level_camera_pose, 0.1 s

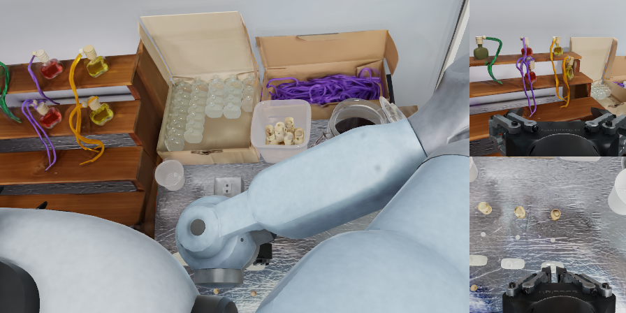R -103 790 287, 1 97 24, 100 0 -4, 9. L -490 653 381, 38 26 89, 92 -3 -38, 104. Camera 840, -14 83 54, 99 17 0
R474697322501597524600500496009 L378663345538526589592497462104

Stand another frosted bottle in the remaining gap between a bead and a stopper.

R474697322501597524600500496004
